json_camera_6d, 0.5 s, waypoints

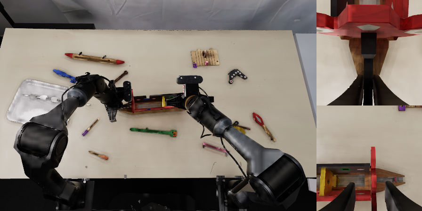R 103 -31 863, -7 -19 98, 100 -8 5, 33. L -154 3 930, 24 32 92, 10 93 -35, 9. Camera 933, 2 -34 -94
{"right": {"position": [0.103, -0.031, 0.863], "rotation": [-0.069, -0.979, -0.194, 0.995, -0.081, 0.054], "gripper": 0.033}, "left": {"position": [-0.154, 0.003, 0.930], "rotation": [0.965, -0.174, -0.196, 0.097, 0.933, -0.347], "gripper": 0.009}}

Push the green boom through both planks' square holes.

{"right": {"position": [0.099, 0.001, 0.837], "rotation": [0.181, -0.983, -0.038, 0.976, 0.175, 0.129], "gripper": 0.034}, "left": {"position": [-0.154, 0.003, 0.930], "rotation": [0.965, -0.173, -0.196, 0.097, 0.933, -0.347], "gripper": 0.000}}
